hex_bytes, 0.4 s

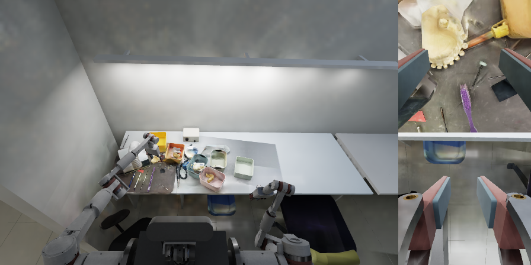R 372 1086 506, -2 97 24, 100 1 2, 29. L -285 1169 846, 6 99 15, 96 -1 -28, 71. Camera 1217, 2 72 70, 100 -3 0

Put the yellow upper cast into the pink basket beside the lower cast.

8008008008008008009E88D46EF7BF82683C7D8176
